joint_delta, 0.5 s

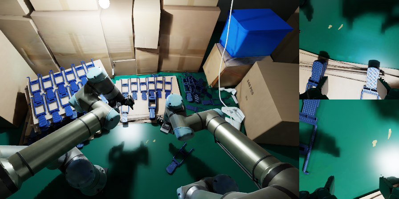R joints 110 -100 132 -123 -91 42, 295 -72 112, 2 -1 -100, 35 94 0, 72. L joints 57 -112 130 -121 -103 -49, 349 179 207, 6 -29 -95, -25 92 -30, 77. Camera -108 13 992, 57 4 -82, 9 -100 2

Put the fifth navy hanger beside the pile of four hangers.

R427252706551507574501 L500500500500500500499
